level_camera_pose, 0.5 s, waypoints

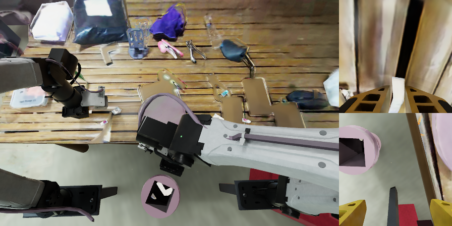R 21 521 75, -7 100 4, 32 -1 95, 62. L -298 555 231, 0 100 0, 18 0 -98, 13. Camera 1037, 1 93 37, 100 -1 0
R505630269493600504532499595062 L425639308500600500518500402013

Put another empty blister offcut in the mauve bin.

R509623285480598498501502600077 L425640307500600498518498402011
